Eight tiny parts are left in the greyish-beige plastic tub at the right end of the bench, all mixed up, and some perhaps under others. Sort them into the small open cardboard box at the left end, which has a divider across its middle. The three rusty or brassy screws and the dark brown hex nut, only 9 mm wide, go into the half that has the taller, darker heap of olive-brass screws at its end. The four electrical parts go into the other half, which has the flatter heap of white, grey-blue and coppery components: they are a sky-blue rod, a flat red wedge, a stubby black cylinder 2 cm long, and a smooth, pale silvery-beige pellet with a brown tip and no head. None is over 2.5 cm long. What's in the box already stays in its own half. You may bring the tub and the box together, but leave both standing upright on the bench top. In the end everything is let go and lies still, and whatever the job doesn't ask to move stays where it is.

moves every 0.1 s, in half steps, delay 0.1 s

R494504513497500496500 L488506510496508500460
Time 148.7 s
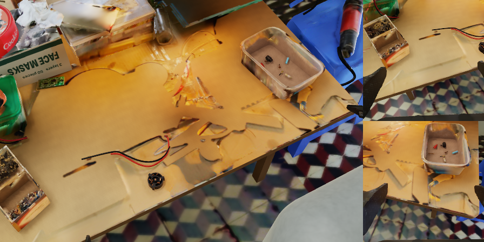C558 R592671375446558561576502565101e649632241 L447671299484560578598499520100e515624170

R488510523494500495500 L478512521492516498460
R476512539493498492500e556514575 L459516533487522500460
R473518549489498490500e594486606 L449522539482528500461e318484514
R467522553486498488500 L445522546482530500474e301462525
R467526553485498486500 L444530541479530501485
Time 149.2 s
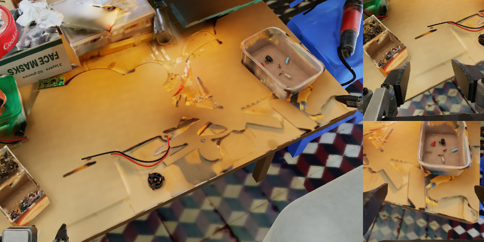C558 R588673384450565557576502565101e661631258 L440675307499568573600499502043e488623173

R468536546484494483500 L445530542479530503500
R470536550484496483500 L443528543480530504500
R473530558486498484500e531422683 L444526544482530504500e349406578
R472526560486498484500e507426674 L442526540482530504500e353380592
R475526563486498484500 L439532536479532507500
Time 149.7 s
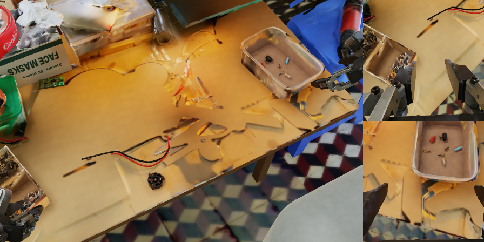C558 R580680397458578546575502566101e682610303 L428680318517579560597499474035e449609188

R474524565488498485500 L438532534479530510500
R475524568488500485500e458458629 L430532532478530513500
R472524569488500485500e447450628 L435528550481532511500e475612613
R475522572486500484500e437438629 L435520566484534510500e475602629
R481522578487500482500e431426629 L442512567486530511500e474570628
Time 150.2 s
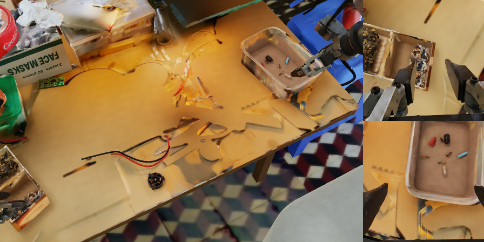C558 R572686408464586536574503567101e676600333 L417688324524588541587499451035e432604209

R490518582488502480500e426420624 L453504557489524508500e478536605
R502510575491502482500e438426601 L473498531496510504500
R509506576494502481500e439424590 L478504518496506503500
R512502573496502482500e443430577 L480508512496510504500
R509500563498502486500e452442561 L485508517496510503500
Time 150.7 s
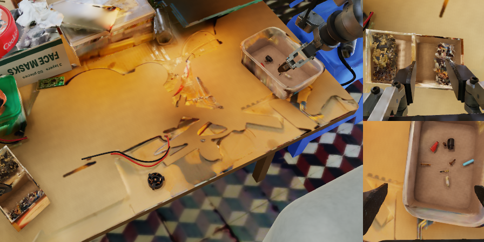C558 R567690415470591528574504567101e666593349 L409690333524592530578500438035e428613228

R506496546500502491500 L487504513496506503500e490488529
R500502522 L487504512499506502500e489482521
R496504512497500496500 L486504506498506504500
R495504511e478480521 L485506504496504503500
R495502513497500496500 L493504510497504501500
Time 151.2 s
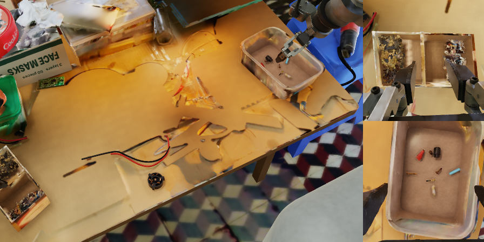C558 R567691422476593526575500567101e659585358 L406691336524593527574500433035e427612234

R497504514 L493504510497504501500
R497502510 L494502504e493486510
Re493490505 Le495484502
Re496490504 L495502497
L496500498
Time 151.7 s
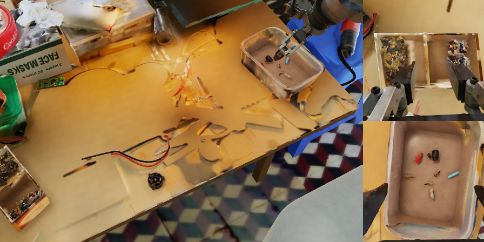C558 R567691424477594525575500567101e656583360 L405692337524594525573499431035e426611238

hold
hold
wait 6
L500518504
L501534507
L506558505
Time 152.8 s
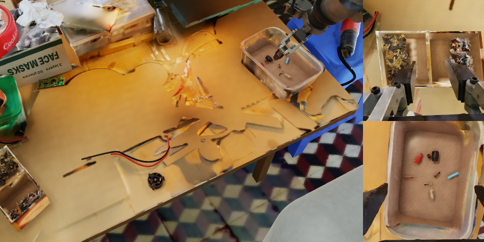C558 R566691425477594526575500567101e656582361 L404693338524594525573500432035e426611238

L506568501
L505560498
L504546497
L503526499500500500465e498496504
L504512497500500500465e496488500
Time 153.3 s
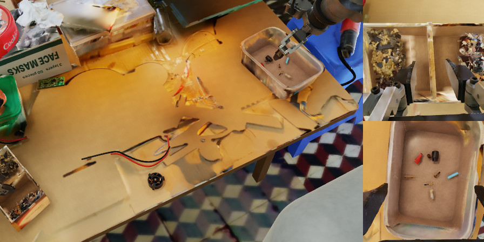C558 R566691425477594526575500567101e656582361 L405706339524594525573500432029e428616241

L497502496499502502476
L500500500499502502495
L502500501500500500495
L502500501500500500495
L502494501
L502488501
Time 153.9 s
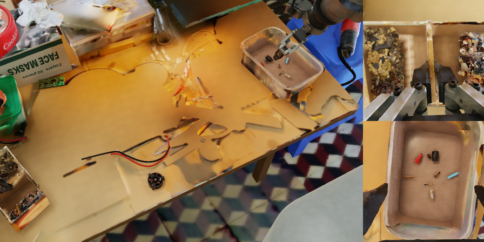C558 R566691425477594526575500567101e656582361 L405707338523594525573500431005e427614241

L502470501
L498454504e489472490
L508432511e488464489
L514424512
L514450512
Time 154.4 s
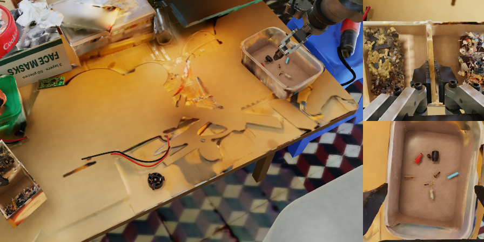C558 R566691425477594526575500567101e656582361 L406697338523594524573500432005e426610239

L507478508
L502496501
hold
hold
hold
R501500498498500499460 L527498513
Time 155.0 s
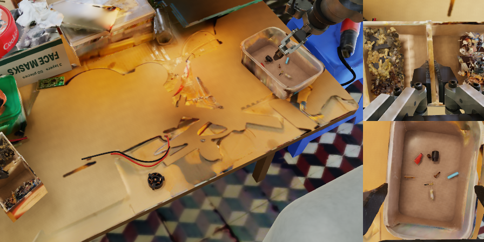C558 R566691425477594526575500567101e656582361 L407693339523594525572500431005e425608238

R502500496498500499460 L554500527
R503500499500498500460 L554500525
R504502497500498500460e492476507 L558502527
R505502498499500497460e488470510 L562502529
R505500498499500497468 L576502536
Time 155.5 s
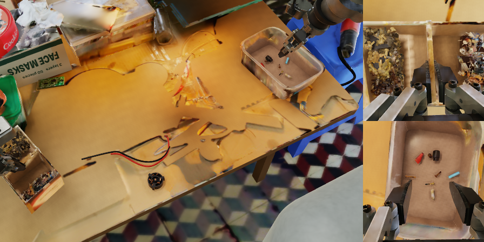C558 R566692424477594525574501567041e655580361 L417693344523594525573500432005e425609239

R502500501501500498483 L554502525
R505502498498500499493 L553502524
R504502497e487474507 L558502527
R505502498e484468510 L577502534
R506500501 L556502526
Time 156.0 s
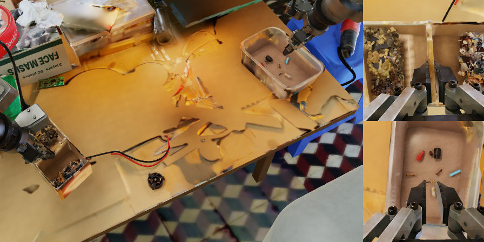C558 R567692424477594524574501567016e653577362 L431693351523594525573500432005e426612243

R504500500 L553502524e501502521
R501500498 L558502527e502504523
R502502496499500497500e484474510 L574500535
Re479468510 L555498528
L552498526
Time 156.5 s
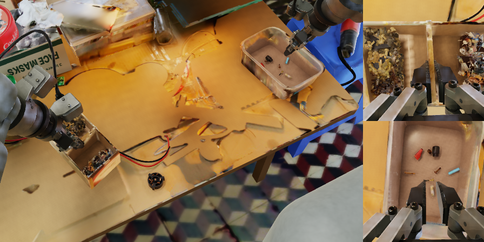C558 R567692423478595524574500567016e651572364 L446693358524594525573500432005e427613248

R505500498 L556500531
R504502497 L574500535
R504502497498500499500e480472508 L540502518497504505495e481416551
R504502497e475464510 L537502516497504505495
R507498504 L554500527
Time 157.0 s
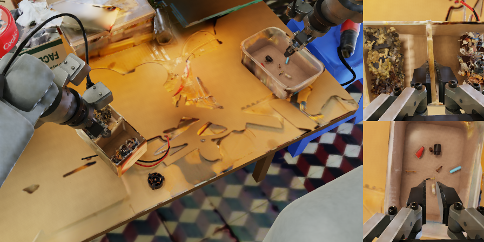C558 R567692423479595523574501567016e648568365 L459693365524594525573499432005e424600259

R508500502 L571498533
R504502500498500499500 L546500523
R504502500e479474507 L543500522
R505502498e473468509 L554502530e514464556
R509500500499500497500 L570498535
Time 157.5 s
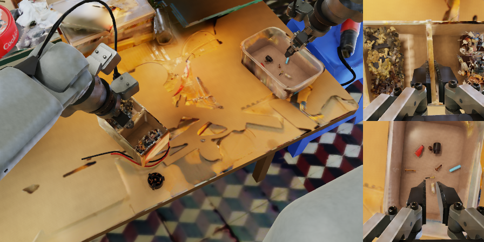C558 R568693423479595522574501567016e645564366 L473694371524594524573499432005e425591271

R505502498 L546498525
R504502497 L545500522
R504502497499500497500e477476506 L554502530e524476555
R504502496e471472508 L570500535
L544498529
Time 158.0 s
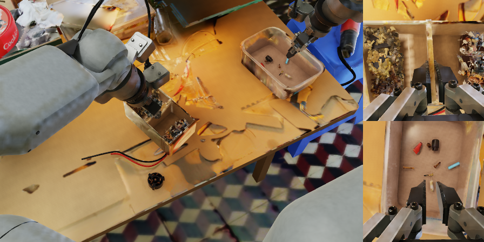C558 R569693422480596521574500567016e642560367 L488694378524594524573499431005e430586285

R505502498 L543500526e525482544
R502502496496500498500 L551500532e532482552
R503502495e478480504 L566498538
R504500500e475476505 L545500527
R509500500 L545504527
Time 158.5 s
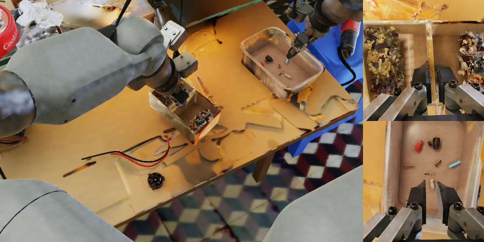C558 R569693422481596520574500567016e638557368 L501694384524594524572499431005e437583297

R505502498 L554506531e542486550
R504502496498500499500 L570508535e551488559
R504502497e478484504 L542504528
R504502496496500498500e473480504 L537514528
R507502499 L545528531e547502544
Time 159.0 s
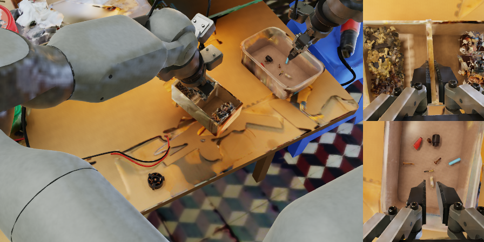C558 R570694421482596519574501567016e635554368 L514695391524594524572500431005e446582308

R509502500 L548526524e549494545
R508502497497500496500 L521534517
R506502496e478486504 L499546515
R505502498e473482504 L502544505
R510502498497500496500 L504530500e520496514
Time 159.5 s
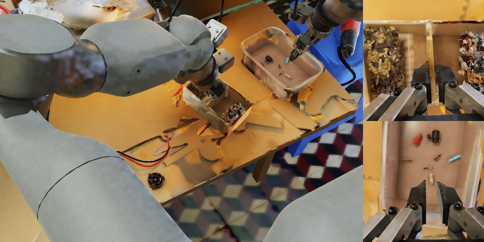C558 R571694420483597518574500567016e632552369 L521704394524594524572499431005e454584314

R509504496 L502510505502500501519e518480513
R506502496 L495500506503500504519
R509504496497500496500 L495498506502500501516
R509504496e479488503 L500500500500500500505
R506502496496500498500e474486503 L497480501e504470504
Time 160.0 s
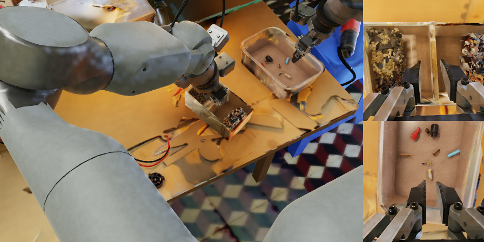C558 R572695419485598516574500567016e630550369 L522706395524594525573500431023e456583316

R510502498 L497462501e504456502
R508502502 L500466504
R504500500499502497500 L501474498
R503500499e479490503 L497476492
Re477488502 L497472496
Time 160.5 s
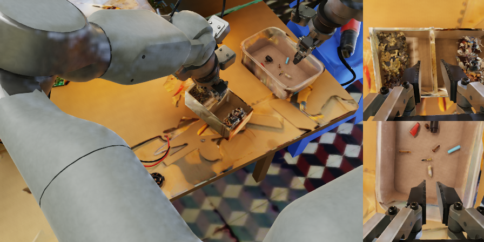C558 R573695419486598515574500567016e626549370 L521699395523594525573500431023e457577316

R504500500 L497476496e504466500
R504500500 L499482497e508466502
R504500500 L496486498
L500490496
R501502498e479490503 L502488496
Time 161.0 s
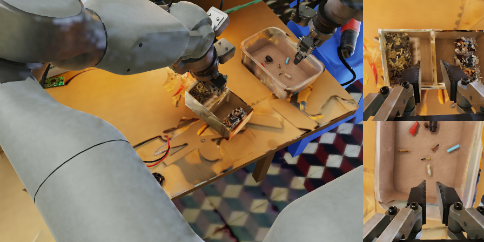C558 R574695419487598515575500567016e624547370 L520694394523594525573500431023e457570316

R501502498498498499500e474490503 L499488497
L498488499e508476502
R504500502 L499494497e508480502
hold
hold
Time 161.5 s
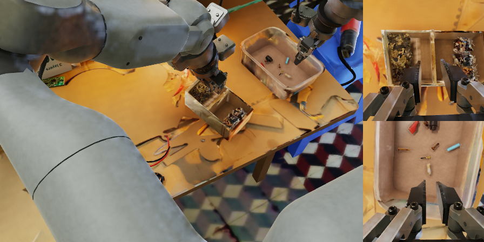C558 R574695418487598514574500567016e622546370 L520692394523594525573500432023e457567316

hold
hold
hold
hold
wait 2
R496526507 L486486484501500498540
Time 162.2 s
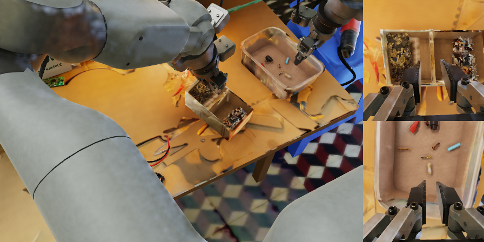C558 R574695418487598514574500567016e621547371 L520692394523594525573500431023e456566315

R492552512 L471472468504500497540
R492562507 L456462458504500497540
R492558507 L459460452504500497528
R492554507 L459460452504500497516
R496538503 L459460452504500497507e468448448
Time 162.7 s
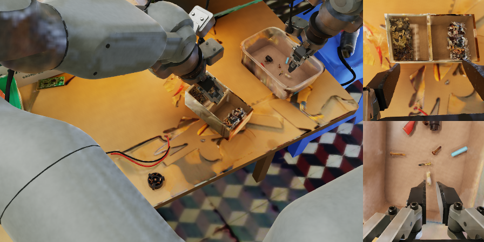C558 R573707421487598514574500567016e617554374 L513685385525593527573500431075e448560306

R498524499e506524505 L459458452502500496500e472446445
R497516501e507518504 L455458451504500497500
R501514498 L455460452
R501510498 L458460450502500496500
R498506499 L459458452504500496500
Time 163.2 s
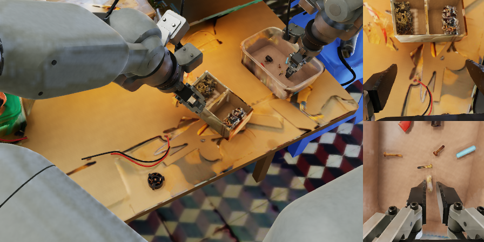C558 R572712421487598514574500567016e616560376 L502675373528591530572500431079e440550291

R498504499500502500484 L456460453e476462427
R498504499500500500484 L458460450502498496500e481464427
R498504499500500500492 L456458453504500497500
L455458455504500496500
R498504499 L458458454
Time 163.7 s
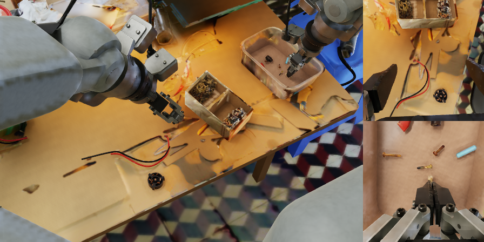C558 R572712421487598514574500567005e616560376 L492665362531589532572500431079e433543273

R498504499 L463466461504498497500
L480482481
R498502499 L495496493
R498492499 Le508484506
R498482499 Le512482508
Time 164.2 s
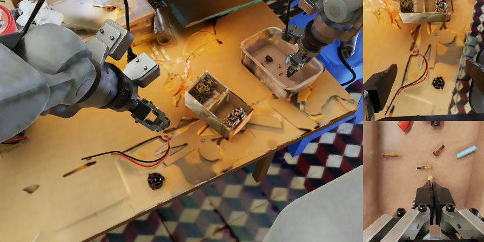C558 R572712421487598514574500567005e616559376 L487659356533588534572500431079e431541261

R498458499
R503448499
R503456499
R500464496
R499470493
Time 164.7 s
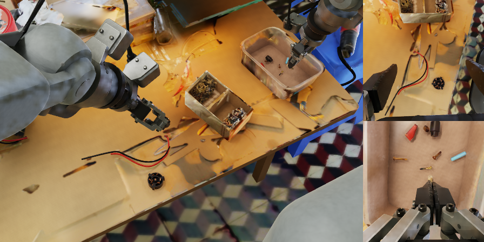C558 R571703421487598514574500567005e618553374 L486659356532588534572500431079e432540261

R496472496
R500478496 Le510486507
R502482496 Le510486507
R502486496
R502488496
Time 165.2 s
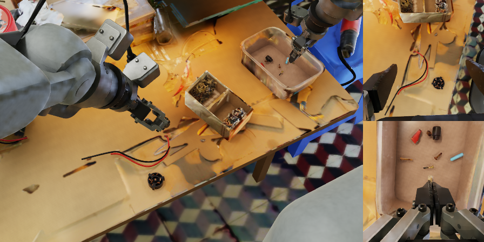C558 R570697421487598514574500567005e620549372 L486659356532588534572500431079e433538262

R502490496
R502490496
R502490496e487484495
R502494496e486486497
R502496496
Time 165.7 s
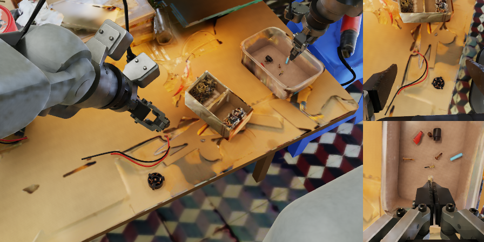C558 R570694420487598514575500567005e619547371 L486659356532588534572500431079e433538262

R502500496
hold
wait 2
R478500482500504500496
R452500467500510500496
R452498467
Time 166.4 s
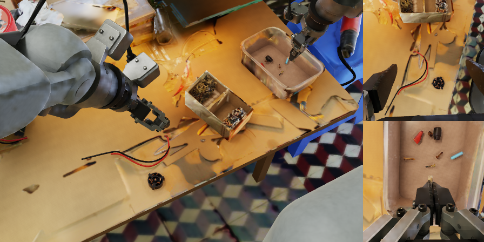C558 R568694419488598515577500564005e617546371 L486659356532588534572500431079e433538262

R453500465499504502496
R449500463500510500496
R432500452500508500496
R432500452500508500496
R437502452499508502496e493520510
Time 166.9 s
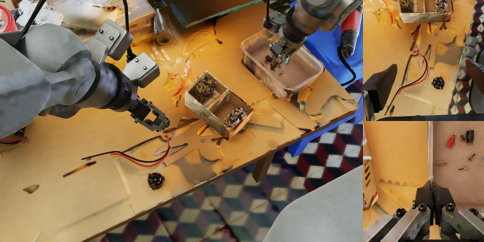C558 R555694410489598516582499558005e611545372 L486659356532588534572500431079e433538262

R436500454499508502496e503528513
R435500452498510504496
R430498451499510502496
R436500454500510500496e490538515
R436504454500508500496e501554521
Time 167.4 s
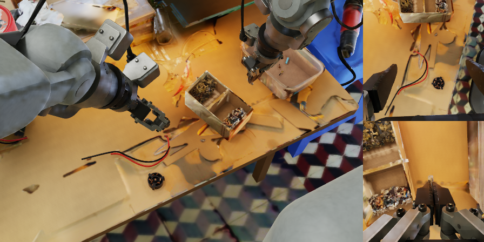C558 R540693400491598518587499549005e606549374 L486659356532588534572500431079e433538262

R433510451498510504496
R432510452498510504496
R451534464499506502496e485570517
R466558478500504500496e501598521
R480560481
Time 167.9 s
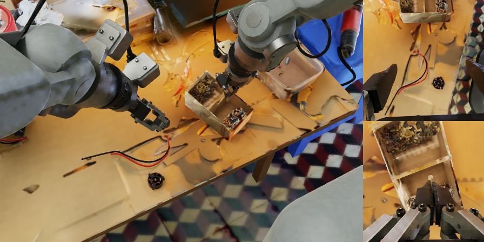C558 R526698391492598519590499543005e602562378 L486659356532588534572500431079e433538262

R486548488
R493544501e513566506
R499530502500500500514e527564505
R502514496497502501507
R494478499
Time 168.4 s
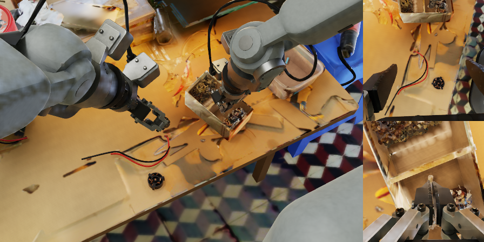C558 R525709389492598518591500542009e604577380 L486659356532588534572500431079e433538262

R498456504
R504424500e558496496
R516404495e578498492
R506438492
R495476493
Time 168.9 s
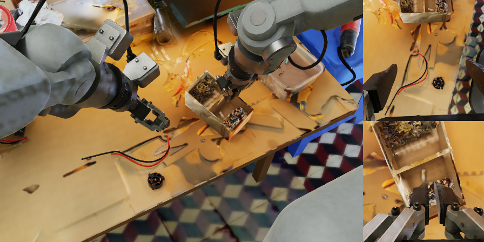C558 R527695389492598519591499541012e614576379 L486659356532588534572500431079e433538262

hold
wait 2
R518500522500506500507
R537502548500512500507
R531502545502510501505e539524493
R532502543502510501500e540532491
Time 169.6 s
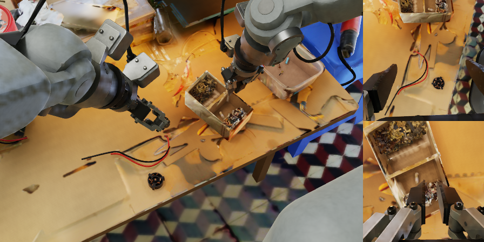C558 R531693393492598519593500538017e618576378 L486659356532588534572500431079e433538262

R536506545499512502500
R542504555500512500500
R541504556500512500500
R544504560500514500500e535526488
R543504557501514498500e535532488
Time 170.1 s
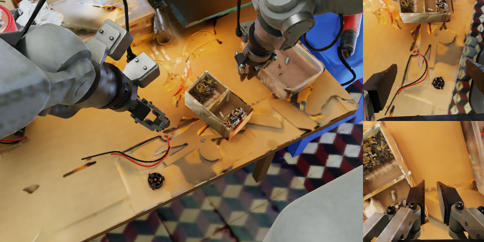C558 R540694405494598519596500529018e627580376 L486659356532588534572500431079e433538262

R540504554500514500500
R538504553500512500500
R540504554502512501500
R524504532500508500500e517518493
R523504525500506500500e515522492
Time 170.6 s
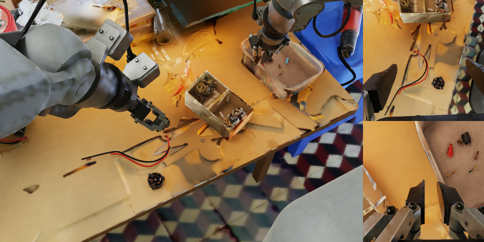C558 R549695417496598520598500519018e632584374 L486659356532588534572500431079e433538262

R519502525500506500500
R521502529500506500500
R515502523500506500500
R513502518
R513502513e509514496
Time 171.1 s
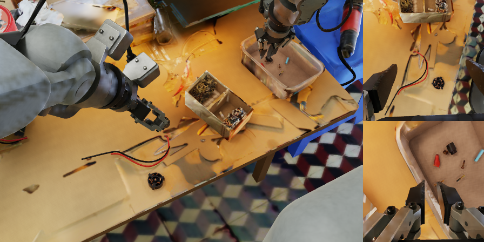C558 R553695423497598520599500515018e634586373 L486659356532588534572500431079e433538262

R512502513500504500500e510514494
R512502513
R510500512
R510500512500502500500
R506502510
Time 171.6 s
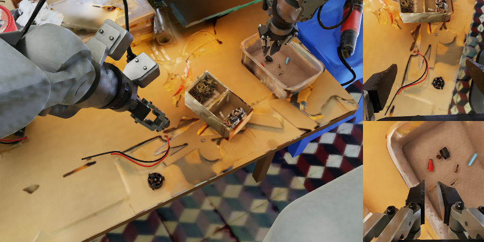C558 R555695425498598520599500513018e635588373 L486659356532588534572500431079e433538262

R504500506
hold
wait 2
R497526510
R495552518
R499574515
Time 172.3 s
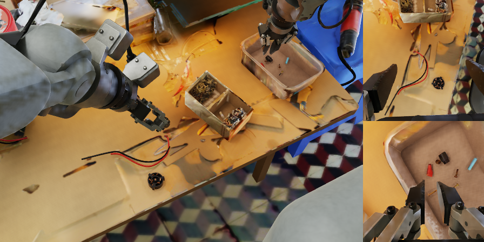C558 R555698427497598520599500513018e634589373 L486659356532588534572500431079e433538262

R503578513
R505552507e489534499
R505530503e497524496
R502520501
R500518500
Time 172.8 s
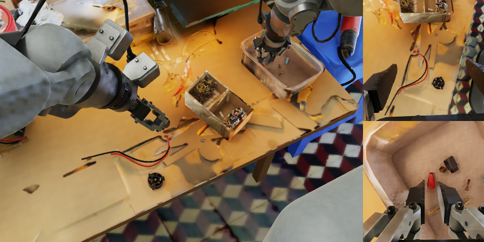C558 R555710429498598520599500513018e630596374 L486659356532588534572500431079e433538262

R500514500
R500508500502502501482
R502506501500502500482
R501504498500500500490
R501504498500500500491
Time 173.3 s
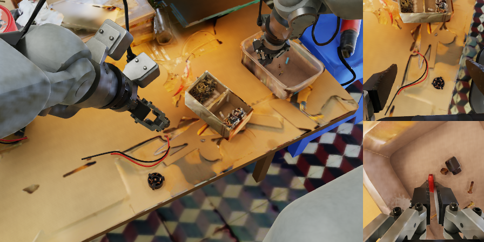C558 R555712430497598521599500512010e630597373 L486659356532588534572500431079e433538262

R501504498500500500491
R501502498500500500491
R501492498
R501482498
R500456500
R497434501
R487412498
R481404493
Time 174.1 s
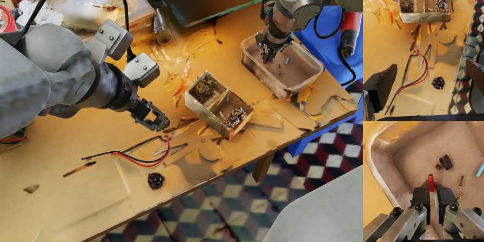C558 R556704429498598520599500511010e632594373 L486659356532588534572500431079e433538262

R484438496
R490474502
hold
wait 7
R483498476
R464498451
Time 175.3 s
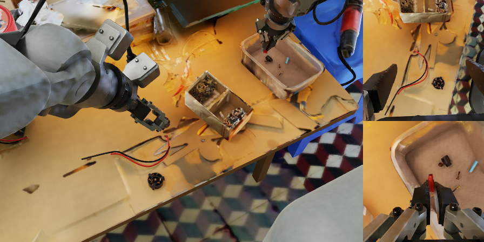C558 R554694428498598521599500511010e634590373 L486659356532588534572500431079e433538262

R466498456
R465500453
R465500449e491528500
R452502435e484534501
R450502435
